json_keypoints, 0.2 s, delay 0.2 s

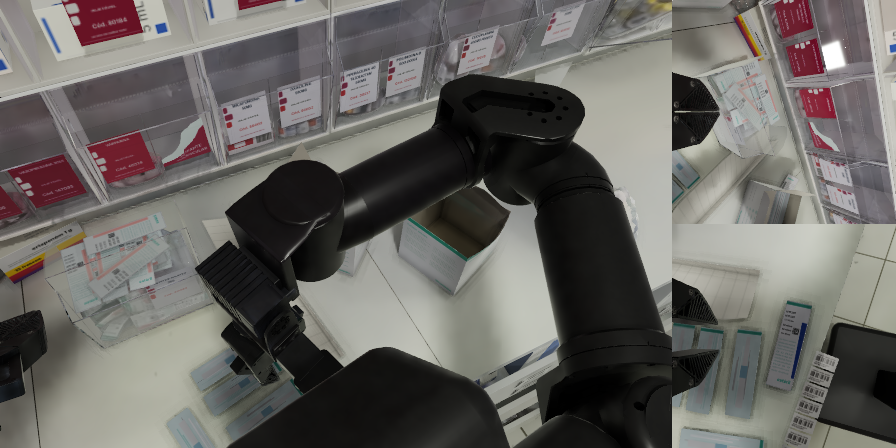R 305 -42 125, 7 -9 -99, -24 97 -10, 22. L 380 175 336, 68 -41 -61, -51 -86 0, 0. Camera 41 37 796, 51 -33 -79, -52 -85 1
{"right": {"points": [296.1, -31.9, 244.3, 310.1, -62.9, 127.3, 300.0, -21.9, 122.9]}, "left": {"points": [298.3, 223.9, 409.2, 375.4, 166.7, 336.5, 385.5, 183.9, 336.5]}}

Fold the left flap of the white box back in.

{"right": {"points": [293.9, -111.1, 296.8, 312.9, -136.5, 180.7, 307.5, -117.5, 177.4]}, "left": {"points": [298.5, 224.0, 409.1, 375.5, 166.7, 336.4, 385.7, 184.0, 336.3]}}
